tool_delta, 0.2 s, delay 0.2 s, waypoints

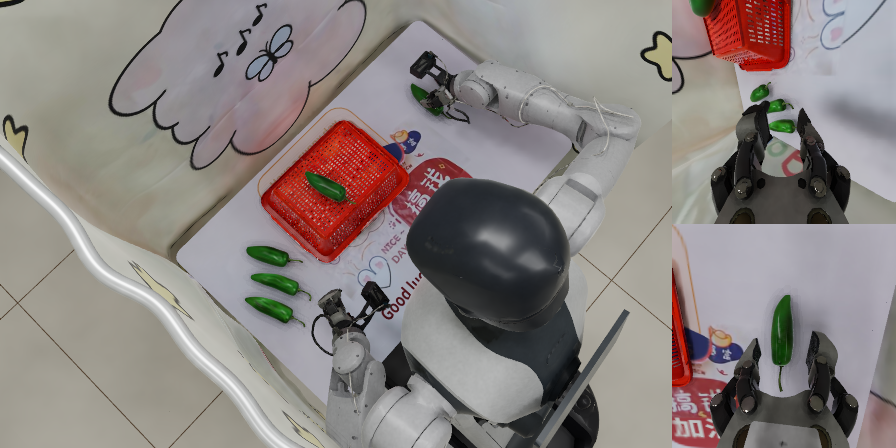R 262 1550 788, -38 86 33, 65 0 76, 68. L -3 1476 207, -20 72 67, 55 65 -53, 34. Camera 1608, 0 97 26, 100 0 0

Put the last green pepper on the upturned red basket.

R480494530500500502501 L500500500500500500501
